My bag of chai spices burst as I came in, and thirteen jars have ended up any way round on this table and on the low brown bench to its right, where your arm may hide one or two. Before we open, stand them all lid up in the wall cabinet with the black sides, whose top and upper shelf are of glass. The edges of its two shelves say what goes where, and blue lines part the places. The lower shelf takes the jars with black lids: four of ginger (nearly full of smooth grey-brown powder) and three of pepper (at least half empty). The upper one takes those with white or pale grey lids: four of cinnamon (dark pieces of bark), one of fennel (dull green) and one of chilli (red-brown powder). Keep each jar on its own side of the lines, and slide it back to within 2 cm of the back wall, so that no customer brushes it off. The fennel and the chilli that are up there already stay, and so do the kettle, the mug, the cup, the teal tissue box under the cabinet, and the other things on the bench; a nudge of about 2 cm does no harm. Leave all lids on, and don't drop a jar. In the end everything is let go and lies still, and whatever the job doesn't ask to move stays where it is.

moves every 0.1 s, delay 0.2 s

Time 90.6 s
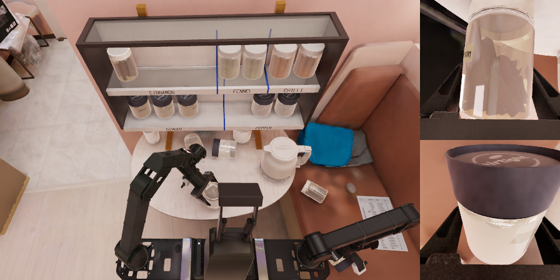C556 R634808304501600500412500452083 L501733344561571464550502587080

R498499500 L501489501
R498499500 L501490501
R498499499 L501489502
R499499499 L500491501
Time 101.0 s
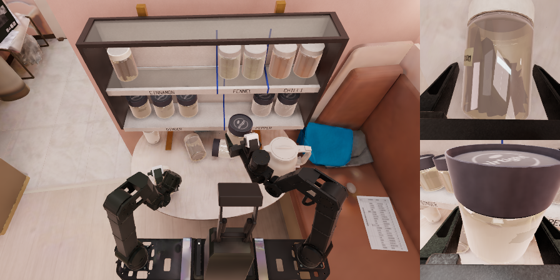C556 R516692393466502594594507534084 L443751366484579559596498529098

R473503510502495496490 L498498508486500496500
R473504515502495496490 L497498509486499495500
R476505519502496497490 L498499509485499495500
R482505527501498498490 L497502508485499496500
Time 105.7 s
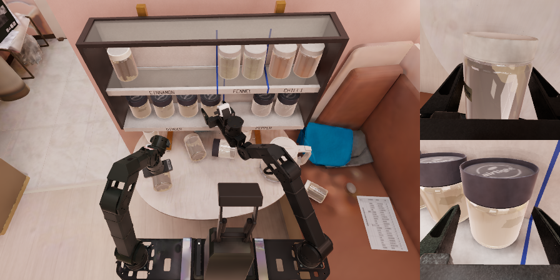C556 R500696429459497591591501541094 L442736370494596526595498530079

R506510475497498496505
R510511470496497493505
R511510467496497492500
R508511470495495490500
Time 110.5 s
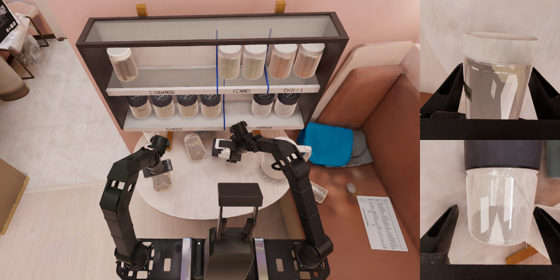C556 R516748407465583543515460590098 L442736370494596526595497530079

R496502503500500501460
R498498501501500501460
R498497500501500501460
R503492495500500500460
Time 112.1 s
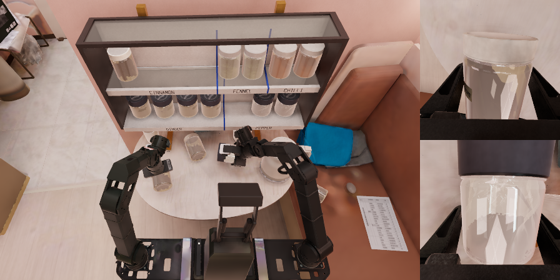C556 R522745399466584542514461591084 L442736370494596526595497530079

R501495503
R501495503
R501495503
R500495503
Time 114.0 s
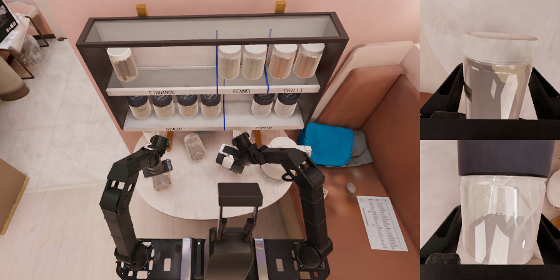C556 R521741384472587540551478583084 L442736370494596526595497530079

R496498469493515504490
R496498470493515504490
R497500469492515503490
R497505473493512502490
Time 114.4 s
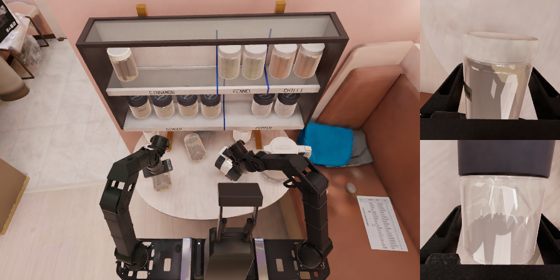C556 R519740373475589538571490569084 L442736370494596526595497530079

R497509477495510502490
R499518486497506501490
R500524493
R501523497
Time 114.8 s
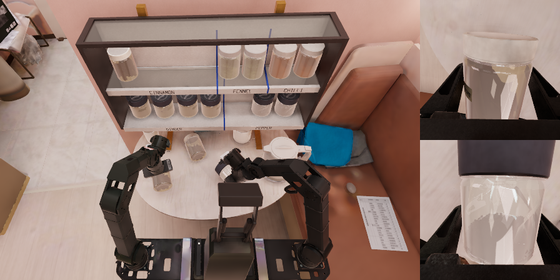C556 R518743366476590536579497561084 L442736370494596526595497530079

R502520497
R501511497499500499516
R500505499500500499516
R500503499500500499513
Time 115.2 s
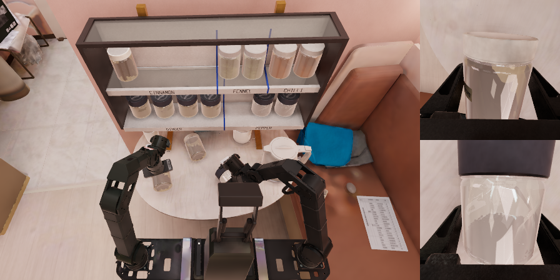C556 R519749366477591535579496561085 L442736370494596526595497530079

R501503498
R501502499496500496500
R500501499492500494500
R498500501488500491500
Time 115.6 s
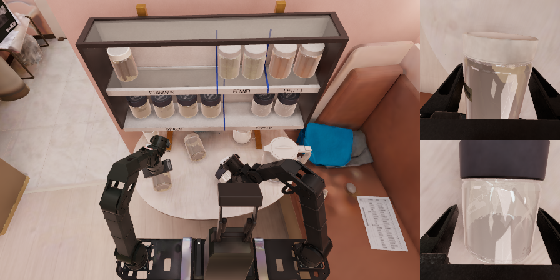C556 R519749366478591534579496561098 L442736370494596526595497530079

R498500503485501489500
R497501505484502488500
R497503505485502488500
R497504505487501490500
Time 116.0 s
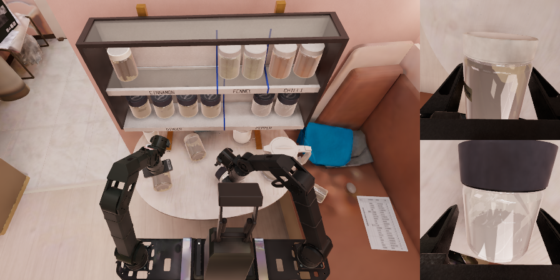C556 R518748366492598517579496561098 L442736370494596526595497530079

R498504504490501492500
R499503503495501496460
R499502501498500499460
R501501499499500499460
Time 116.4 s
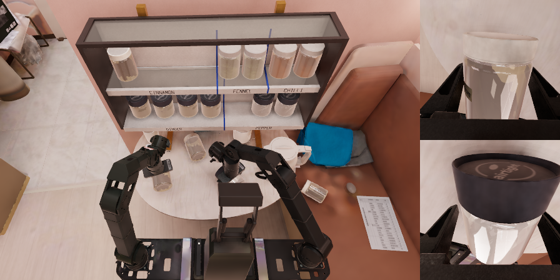C556 R517750368502600504579496561085 L442736370494596526595497530079

R501501499499500499460
R501493499499500499460
R501485499499500499460
R500474500
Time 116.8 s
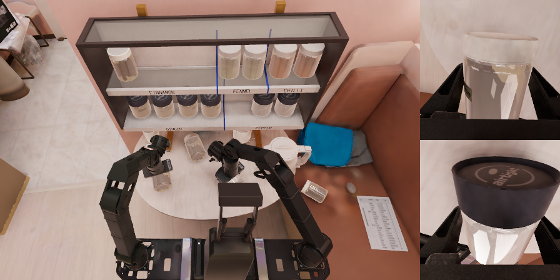C556 R517749367503600502579496561084 L442736370494596526595497530079

R499466500
R499468500
R498473501
R498485500
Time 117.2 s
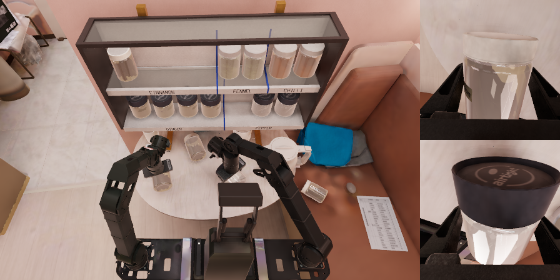C556 R518739368504600502579496561084 L442736370494596526595497530079

R498495499
R499500498
R499501497
R499501497
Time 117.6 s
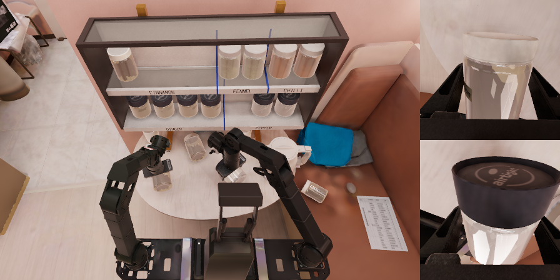C556 R517735368503600503579496561084 L442736370494596526595497530079

R499501498
hold
hold
hold
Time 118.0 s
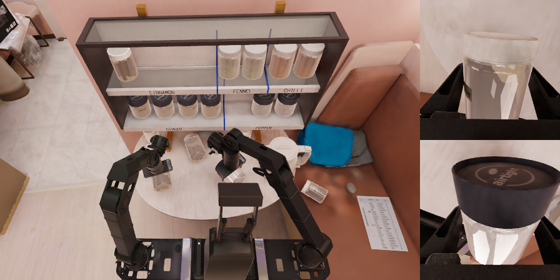C556 R517735368503600502579496561084 L442736370494596526595497530079

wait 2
R501495503504501502490 L500490503504501501490
R502491506508502504490 L500481506509501501490
R503485509513503506490 L500470510514502502490
R504483510515503506490 L501465512517503502490
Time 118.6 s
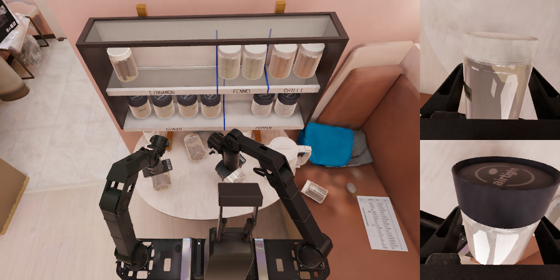C556 R517734369501600507580495560084 L441733371493595531595497530079

R503487506511502505490 L501473509513502501490
R503488506510502505490 L501472508513502501490
R504487509513503506490 L501468509514503503490
R503487507512502505490 L501471508513502502490
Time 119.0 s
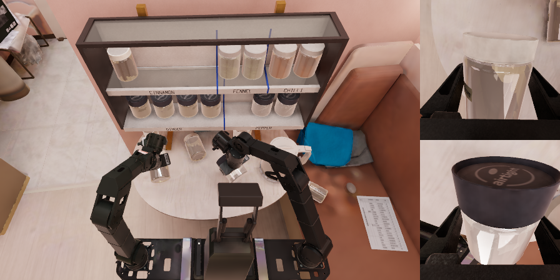C556 R518728373493596526583491555084 L441720376491586551597495526079

R503486506512502505490 L502470510514502501490
R503487508513503506490 L501467511515502502490
R504488507511503506490 L502470509513502502490
R504487507512503506490 L502469509514502502490
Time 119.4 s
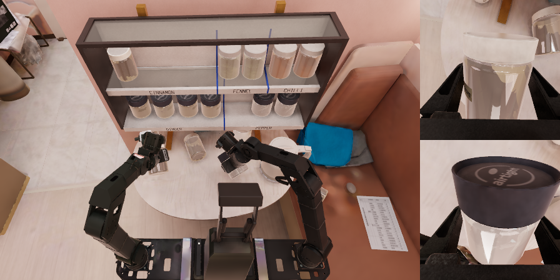C556 R519723376488591541585489551084 L441709379490576564597493522079

R504486509514503506490 L501466510516502502490
R503487507512502505490 L501469508514502501490
R503487507512502505490 L501469508513502502490
R503486508513503506490 L501467509514502503490
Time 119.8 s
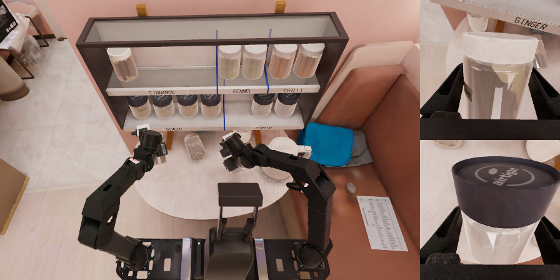C556 R521719379483582555588487545084 L441697383490562578598492518079

R504487506512502506490 L502469508513501501490
R504486506512502506490 L502467508514501501490
R504485508513503506490 L502464510516502502490
R504487507512503505490 L502467509514502502490
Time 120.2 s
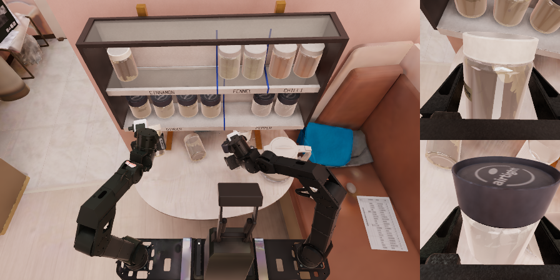C556 R522713382479568570591487539084 L441683387490545589599494515079

R503486507512503506490 L501468507514501502490
R504485507514503507490 L501465508515501502490
R504486506513502506490 L501467507514501501490
R504486506512502505490 L501467507514500501490
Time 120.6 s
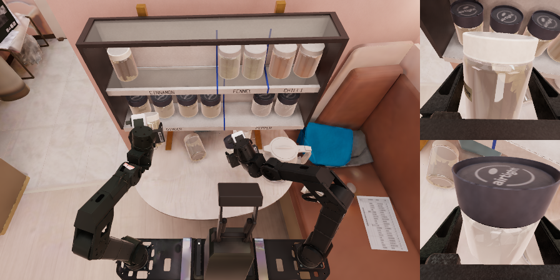C556 R523708385478555580593489534084 L441672390490528595599495511079

R505485507513503506490 L501464509515500502490
R504484507512504506490 L501467508513501502490
R505484507512504506490 L502467509513501502490
R504484508513503506490 L501465511515500502490
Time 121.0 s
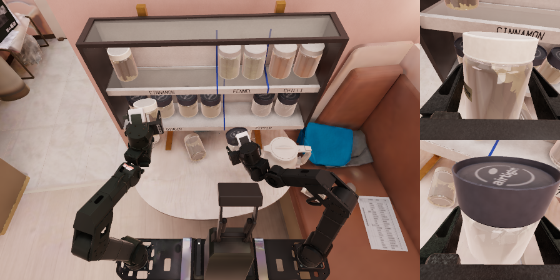C556 R524704387477540589595490529084 L442658393491510599599496510079

R505486508512503506490 L501468511514500502490
R506487509512504506490 L501468511514500502490
R507485510514505506490 L501465512515501502490
R506488509512504505490 L501470510513501502490
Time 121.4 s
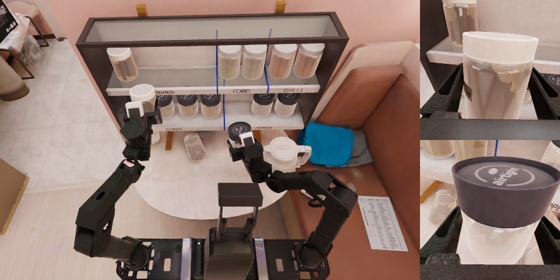C556 R525698390478523595597494524084 L442646396491491599600498509079

R506489515511504506490 L500477518510500501490
R506487523513504506490 L500481529509500501490
R505491518509503504490 L500489523506500501490
R503499523504502502490 L499499525
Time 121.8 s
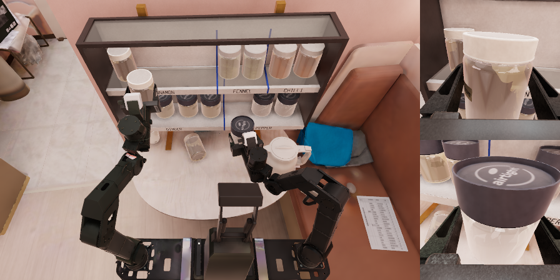C556 R526692396482504598598498518084 L443635403493475597600499507079

R500498531503501501490 L499501531
R502497537503502502490 L498500536
R501500538 L499505539
R501500539 L499505538
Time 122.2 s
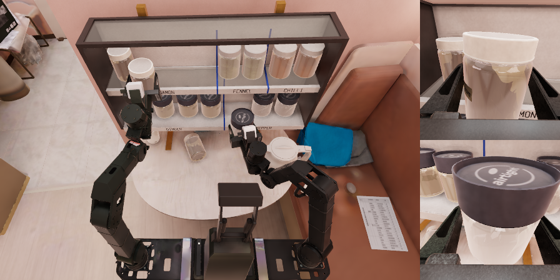C556 R526693406483501598598499517084 L442635414493473596600501507079

R501499540 L499504538
R502498529 L499503528
R502498526 L499502526
R500497527 L500501526
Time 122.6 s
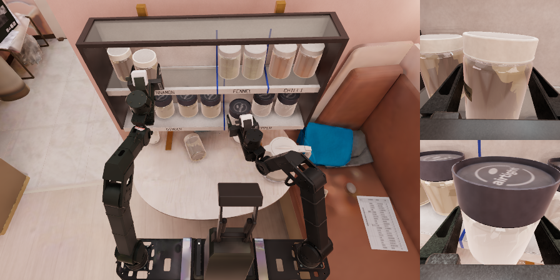C556 R525695420483501599599499517084 L442638429493474596600501507079

R502497520 L499500519
R502499518 L500504513
R501498518 L500504510
R502499519 L500500507
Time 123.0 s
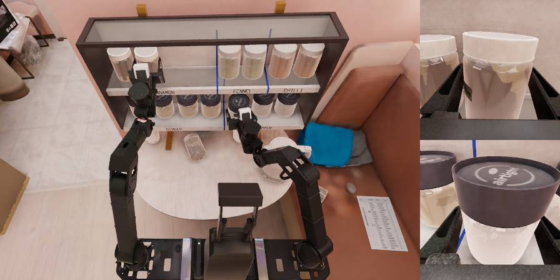C556 R524696428483501599599499517084 L442639436493474596600501508079

R503500516 L499501506
R502498513 L499502506
R502497511 L499502505
R503496510 L500502505
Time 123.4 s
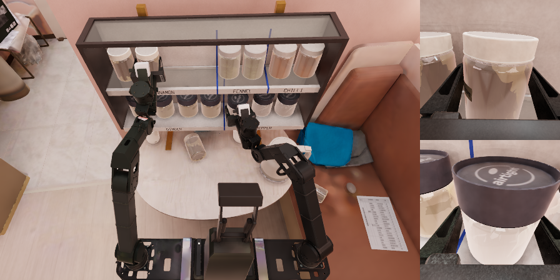C556 R524697433483501599599499517084 L442639438493473596600501508079

R503496509 L500502505
R503497509 L500502504
R502498509 L500502504
R503497506 L500502503
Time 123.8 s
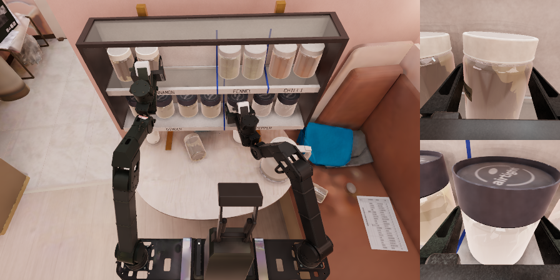C556 R524697436483501599599500517084 L442639439493473596600500508079

R503497503 L499501502
R503497502
R503497502
R503497502
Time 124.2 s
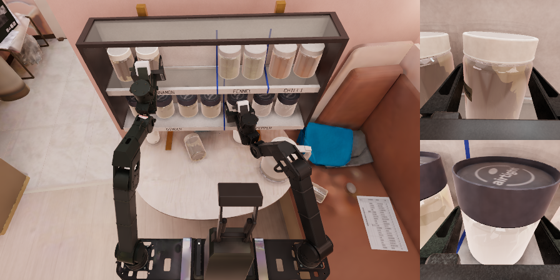C556 R524697437483501599599500517084 L441639440493473596600500507079

R503497501
R502497501
R501498501
R501498500
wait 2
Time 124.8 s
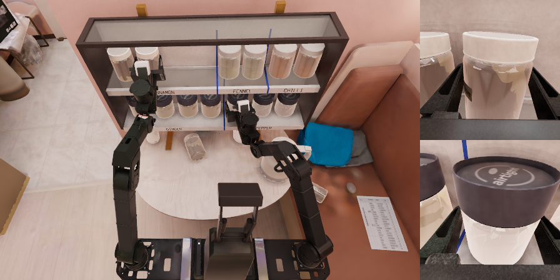C556 R524697437484500599599500516084 L441639440493473596600500507079

hold
R500500500500500500514
R500500500500500500511
R499500499500500500508
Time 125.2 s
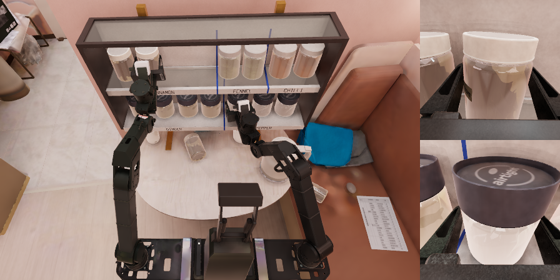C556 R524697437484500599599500516085 L441639440493473596600500507079

R497502499
R499503484
R502501470
R502501467
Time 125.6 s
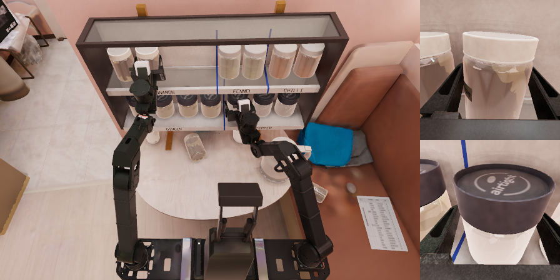C556 R525695436484499599599500516094 L441639440493473596600500507079

R503502466
R506504464
R506504461498499498500
R504503472
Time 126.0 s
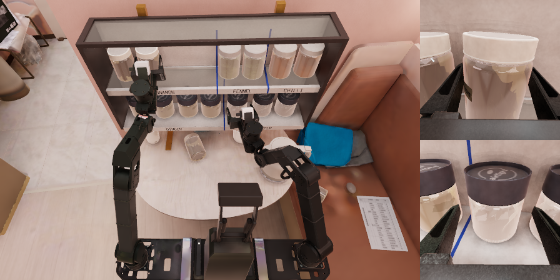C556 R528694421484499599599501516094 L441639440493473596600500507079

R512503477497499498505
R522505477495499498505
R532504480493500497500
R538504486492501497500
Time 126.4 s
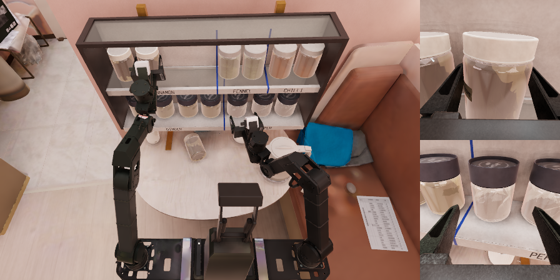C556 R532694412482501598598500518098 L441639440493473596600500507079

R537506490492501497500
R537506491492501497500
R537507491491501497500
R537506491492502498500
